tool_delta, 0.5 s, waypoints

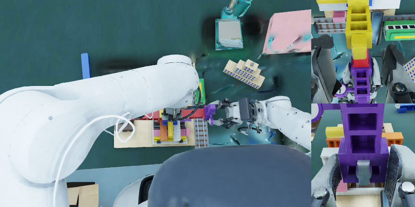R 179 895 205, -100 -2 -2, -2 1 100, 43. L 47 798 200, 2 100 2, -3 -2 100, 42. Camera 1050, 0 97 26, 100 0 0

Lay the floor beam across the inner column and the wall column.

R500500500500500500457 L538507496514482490525
